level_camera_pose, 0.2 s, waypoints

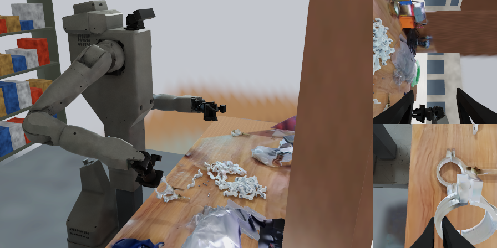R -134 781 1367, 19 81 56, 95 0 -32, 9. L 160 626 1849, 39 0 -92, -1 -100 0, 49. Camera 883, 0 34 94, 100 0 0
R466695592519581556595500468009 L540657712539500408499400500049

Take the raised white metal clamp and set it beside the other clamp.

R464700586513590541595500468000 L540656713539500408499400500050
